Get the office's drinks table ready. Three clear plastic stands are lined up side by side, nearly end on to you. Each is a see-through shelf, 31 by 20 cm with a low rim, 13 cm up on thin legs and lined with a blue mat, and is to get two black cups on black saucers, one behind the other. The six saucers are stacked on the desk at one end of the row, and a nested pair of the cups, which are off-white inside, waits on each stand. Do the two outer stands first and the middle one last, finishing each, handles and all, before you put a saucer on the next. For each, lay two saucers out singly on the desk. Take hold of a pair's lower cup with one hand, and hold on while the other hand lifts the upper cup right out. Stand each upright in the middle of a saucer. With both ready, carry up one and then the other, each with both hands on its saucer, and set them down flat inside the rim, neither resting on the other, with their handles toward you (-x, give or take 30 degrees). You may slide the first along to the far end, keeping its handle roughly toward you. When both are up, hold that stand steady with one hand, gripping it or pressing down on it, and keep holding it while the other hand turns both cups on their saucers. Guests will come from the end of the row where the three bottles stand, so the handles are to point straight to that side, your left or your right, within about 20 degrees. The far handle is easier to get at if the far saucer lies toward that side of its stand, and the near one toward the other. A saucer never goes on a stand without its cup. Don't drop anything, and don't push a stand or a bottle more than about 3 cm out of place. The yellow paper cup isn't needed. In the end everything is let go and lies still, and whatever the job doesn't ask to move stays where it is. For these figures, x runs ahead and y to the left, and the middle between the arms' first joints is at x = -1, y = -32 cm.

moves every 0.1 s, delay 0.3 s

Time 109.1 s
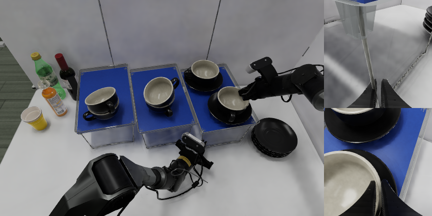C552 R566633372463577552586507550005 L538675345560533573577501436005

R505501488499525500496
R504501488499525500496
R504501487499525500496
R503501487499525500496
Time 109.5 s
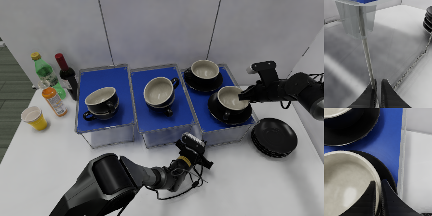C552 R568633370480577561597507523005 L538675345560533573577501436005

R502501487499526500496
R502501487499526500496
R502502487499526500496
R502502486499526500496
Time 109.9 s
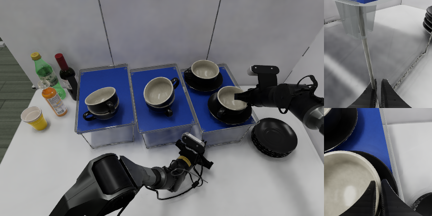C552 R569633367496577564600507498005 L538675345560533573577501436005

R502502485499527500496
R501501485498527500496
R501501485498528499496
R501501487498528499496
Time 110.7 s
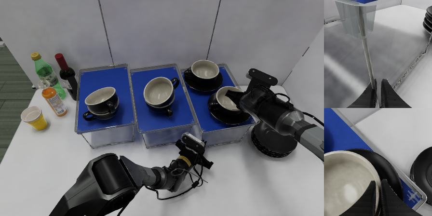C552 R568633360531578555581510442005 L538675345560533573577501436005

R503500498499505498496
R503500499499503498496
R503500499499502497496
R503500499499502497496
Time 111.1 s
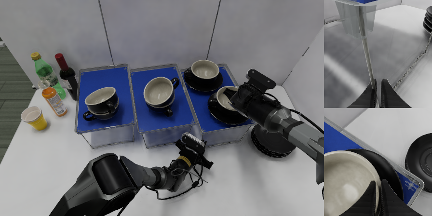C552 R567633359537578551573510432005 L538675345560533573577501436005

R503500499499501498518
R504500499499501498518
R503500499499500499514
R502498500
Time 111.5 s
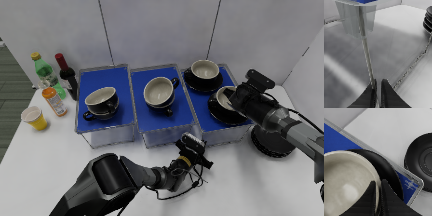C552 R567633358538577551572509431007 L538675345560533573577501436005

R501496501
R500497501
R500497501
R499490499
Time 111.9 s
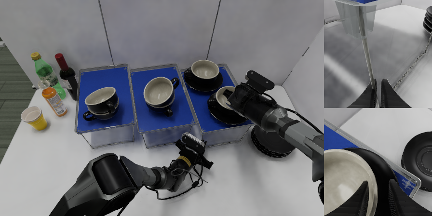C552 R568635358540578549572507431022 L538675345560533573577501436005

R497484497
R496476495
R494471493
R494478494
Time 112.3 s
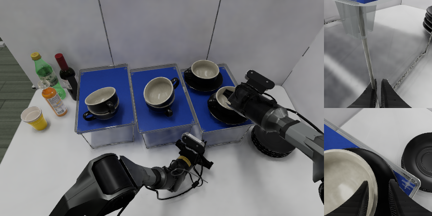C552 R568633358540577549572507431022 L538675345560533573577501436005

R495487495
R497495497
R497498498
R497498499
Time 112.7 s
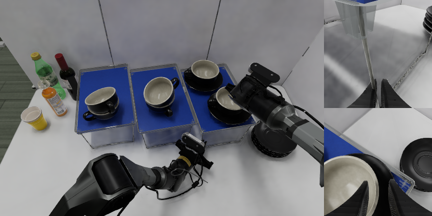C552 R567626357540577550572507431022 L538675345560533573577501436005

R497498499
R497498499
R498498499
hold
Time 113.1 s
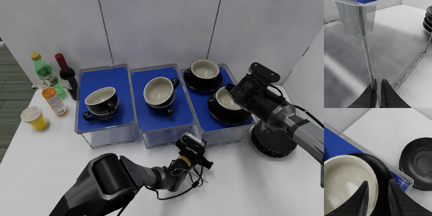C552 R567626356540577549572507431022 L538675345560533573577501436005

hold
hold
hold
L500500500500500500525
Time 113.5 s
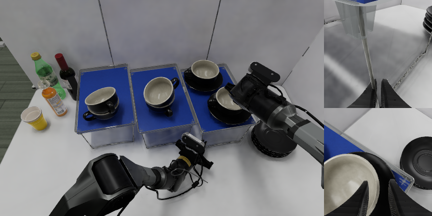C552 R567625356539578550572508431022 L538675345560533573577501436005

L501500500500500500525
L501499501501500500518
L503491504504500499500
L504489505504500499500
L503489504504500499500
L503490504504500499500
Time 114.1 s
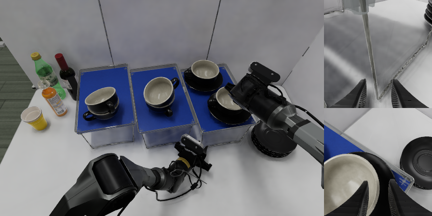C552 R567625356539578550572508431022 L537678344559537571577500436028

R503499498501501501492 L500491500503500498500
R505498496501502503492 L497491496
R512497491503504506495 L490489488
R518499486503505509500 L483487480
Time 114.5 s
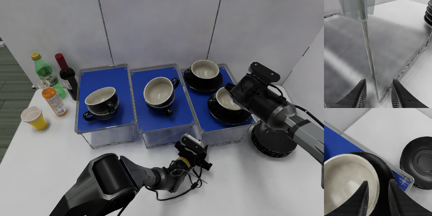C552 R567625356539577550572508431020 L537677345559535572577501436028

R522503485504506511500 L477479479498499500500
R520505487505506512500 L473473480497499500500
R515507490504505510500 L474474485497498500500
R513509492504505509500 L472474487496498500500
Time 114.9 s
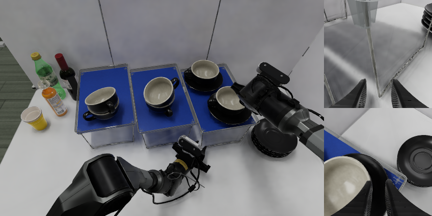C552 R571623352536579550568515429015 L533673340559535573577502436028

R512510493504505509500 L471475487495498501500
R513511493504505509500 L468474486495499502500
R509509495503504507500 L474481490496499502500
R509510495503504507500 L472482492496499502500
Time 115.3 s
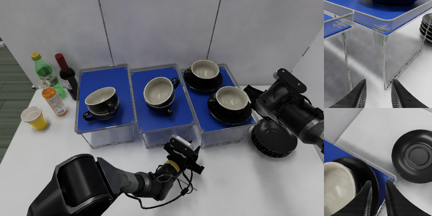C552 R576624348531580552563524426015 L525662336558535573578500438028

R509511495503504508500 L469481493495498502500
R511513493504505509500 L465477492495498502500
R509511495503504507500 L472483494496498502500
R508512495503504507500 L470484496496498502500
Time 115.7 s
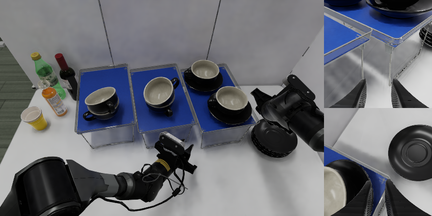C552 R579626346527580553557531424015 L517654333557538573579498439028

R509512495504505508500 L467484497495498502500
R510514494504506509500 L462481498494498502500
R508512496503505508500 L470486498495498502500
R508512496503504507500 L468489500495498503500
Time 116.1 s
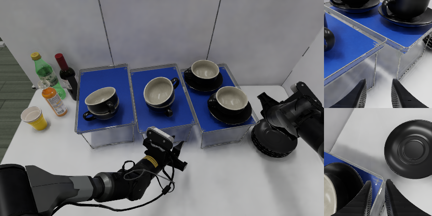C552 R582629344525581554552536423015 L510646332556539573580497440028

R508513495504504508500 L465490500494498503500
R509515494504505508500 L459487501494497503500
R507512495504504506500 L468491500495498503500
R507512495504504506500 L466494500495497503500
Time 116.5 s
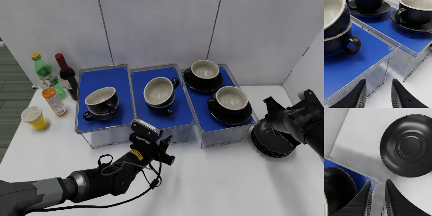C552 R585632341521581555544543421015 L498638333553542573582495443028

R508512495504505507500 L463496500494497503500
R509514494504506509500 L457495501493496504500
R507512496504504507500 L466498500494497503500
R506512495504504506500 L466499498493497504500
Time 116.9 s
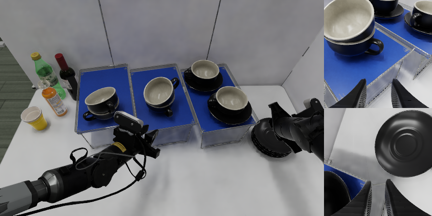C552 R588636339518580557538548421015 L487633334550546574585494447028

R507513495504504506500 L463498496493496505500
R508515494504506507500 L457496496492495505500
R506512496504505506500 L467498496494496505500
R506512495504505506500 L467497492494496505500
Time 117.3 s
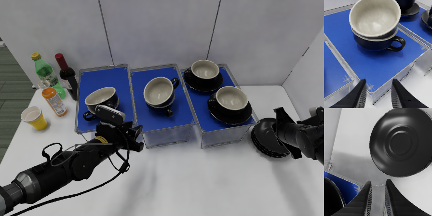C552 R590639337516580558531552420015 L477631336545550574587493452028

R507512495505505506500 L464494489493495505500
R508515493505506507500 L458492486492494505500
R506511495504505505500 L467495489494495504500
R506511496504505505500 L470495484494495504500
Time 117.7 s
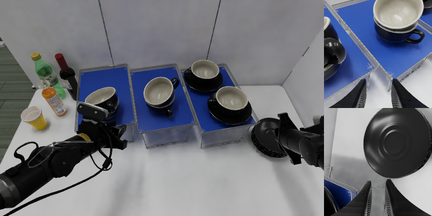C552 R592643335514579560522557421015 L464629334538557572590494457028

R506512495504506506500 L469493479494495505500
R508515494505507507500 L463492474492493505500
R506512495504506505500 L470494480494494505500
R506513495504506504500 L472494477494494505500
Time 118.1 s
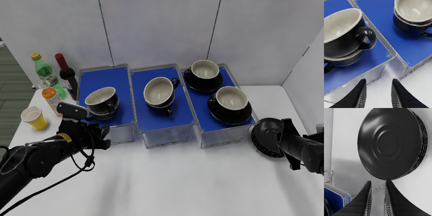C552 R594646333513577562516560422015 L454627331532562571593494463028

R507514495504507504500 L471493474493494505500
R508517494504507505500 L468492471493493505500
R507515495503506505500 L474495475494494504500
R507516495503507505500 L479496478495495504500
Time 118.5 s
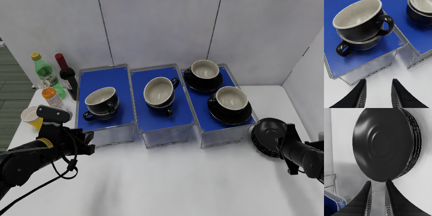C552 R595650331512575565507564424015 L444623323524568570595497470028

R507517494504507506500 L482497480495496504500
R508518494504507506500 L482496482495496505500
R507516495503506506500 L485497485496496504500
R504514496503505505500 L490499489497497503500
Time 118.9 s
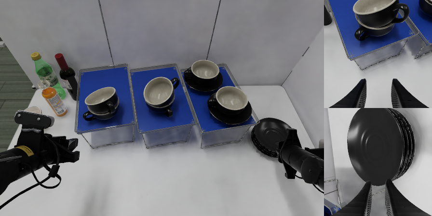C552 R596654329514574566498567426015 L437620316518572568597498476028

R502514497502504504500 L493501493498498502500
R503514496502504504500 L495501495
R504514496502505503500 L496501496
R503513496502505503500 L496501496
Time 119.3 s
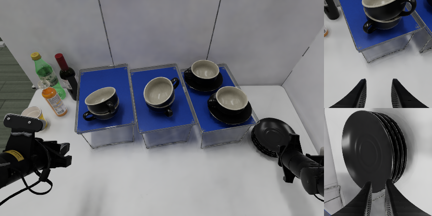C552 R598657328514572567491569428015 L434619313514573566598501479028

R503512496502504503500 L496501497
R503510497501504502500 L497501498
R502508497501503502500 L498501499
R501506497
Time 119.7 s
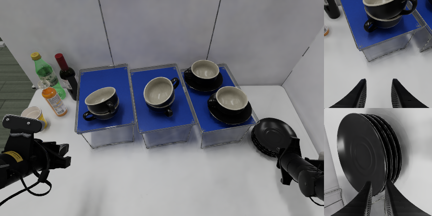C552 R599660328515571568486570430015 L433619312514574566598501479028

R501506497
R501505497
R501505497
R501504498
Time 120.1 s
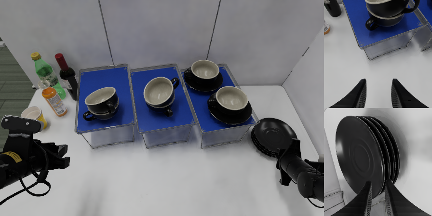C552 R599661327516571569484571431015 L433620312513574566598501480028

R501503499
hold
hold
hold
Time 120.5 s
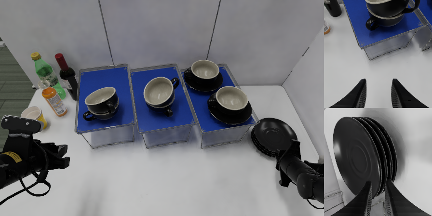C552 R599662327516571569482570431015 L433620312513574566598501480028

hold
R500502502
R501505505
R502508510
R503509515
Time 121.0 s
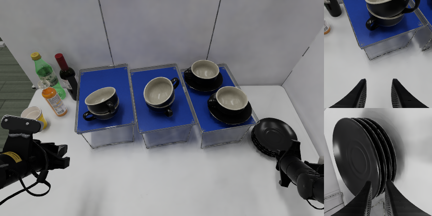C552 R599663327516571569482570431015 L433620312513574566598501480028

R504507517
R504504516
R503501512
R502498509
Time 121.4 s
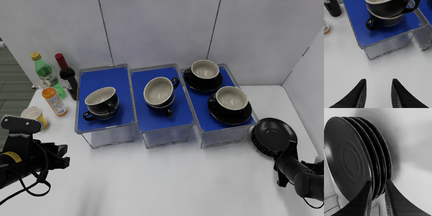C552 R599667328515573567482569430015 L433620312513574566598501480028

R501497507
R501496505
R501496505
R501496505
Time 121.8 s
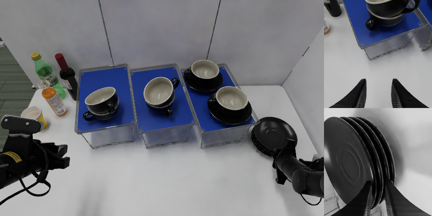C552 R600668331515572568482569430015 L433620312513574566598501480028

R501497504501499499486
R500498502500499499486
hold
hold
hold
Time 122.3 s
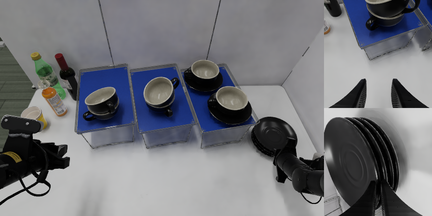C552 R600668332516571569483570431005 L433620312513574566598501480028

R500493499504501500497
R500487497508501499497
R499477494515501497497
R499466494521500495497
R501468498519500495497
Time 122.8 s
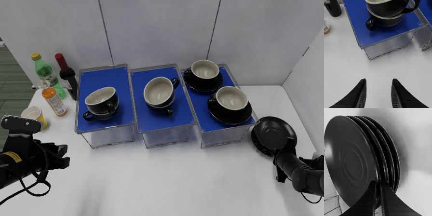C552 R600667331516571569484570431005 L433620312513574566598501480028

R502473503515500496497
R502481505510500497497
R502486504507500497497
R502488504506500498497
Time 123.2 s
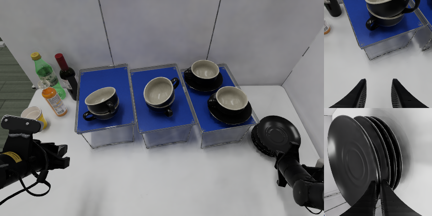C552 R599662328518561577485579441005 L433620312513574566598501480028

R502488504506500498497
R501487504506499498497
R501489504506500498497
R501493503504500498497
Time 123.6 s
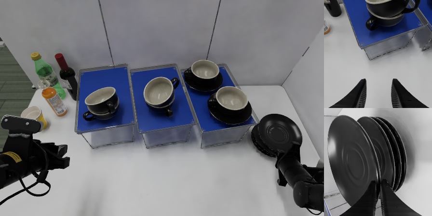C552 R599661328518559578485580442005 L433620312513574566598501480028

R500497501
hold
hold
hold
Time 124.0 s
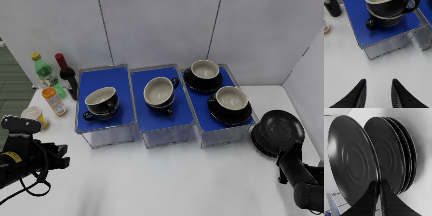C552 R600658329519555581487584447005 L433620312513574566598501480028

hold
hold
R501498493497499500497
R502496485494499499497
R500495471489499498497
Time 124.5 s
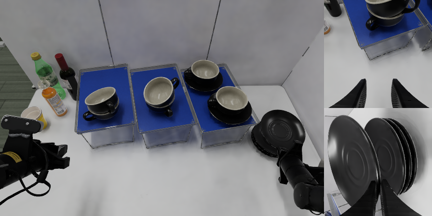C552 R600658329520555581487584447005 L433620312513574566598501480028

R499497460484499498497
R498498456482499498497
R490500457482497498497
R482501458482494498497
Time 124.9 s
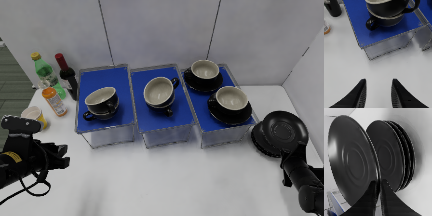C552 R600655325520558579489582443005 L433620312513574566598501480028

R477501460483492498497
R470505466484488500497
R463509473486485502497
R463508480488485503497
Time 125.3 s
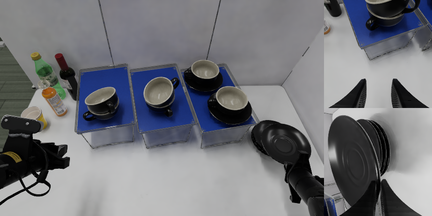C552 R596652312519569570495572431005 L433620312513574566598501480028

R462508485490486503497
R461510487490486503497
R465509490491487503497
R466508490492486502497
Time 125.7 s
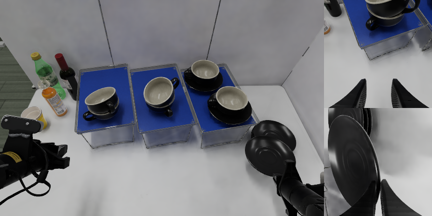C552 R582655304504578562508561422005 L433620312513574566598501480028

R464508490493485502497
R464507490493486502497
R463508490493486503497
R462507491493486503497
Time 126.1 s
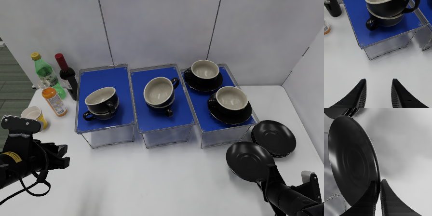C552 R571656302492581558518558421005 L433620312513574566598501480028

R463506493494486503497
R460504496496486504497
R458504497498485504497
R458503498499485504497
